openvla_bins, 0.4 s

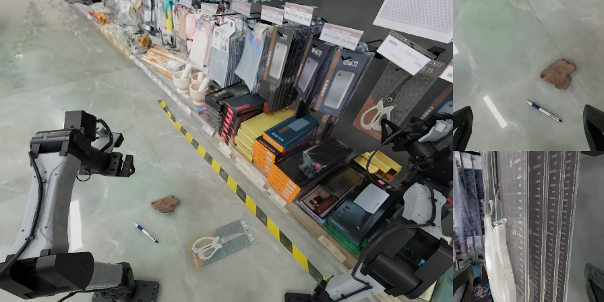R 539 -91 634, -11 -83 55, 99 -7 10, 98. L -353 59 655, -1 30 95, 100 5 -1, 98. Camera 821, 3 -70 -72

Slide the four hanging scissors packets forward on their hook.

123 102 145 128 122 122 253 128 128 128 128 128 128 255
